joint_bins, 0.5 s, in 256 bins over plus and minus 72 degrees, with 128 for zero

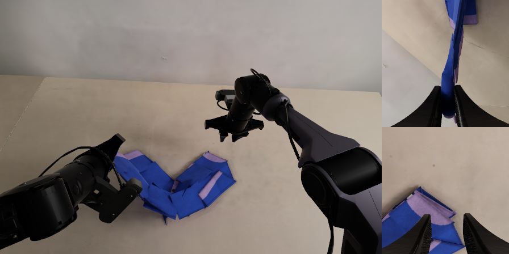R joints 17 123 -101 5 67 15, 408 -99 107, 5 12 -99, 13 -99 -11, 30. L joints -60 62 -50 42 68 61, 234 190 253, 66 8 -75, -60 65 -46, 12. Camera 9 -12 708, 58 4 -81, 7 -100 0

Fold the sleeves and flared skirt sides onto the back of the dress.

128 128 128 128 128 128 76 128 128 128 128 128 128 0
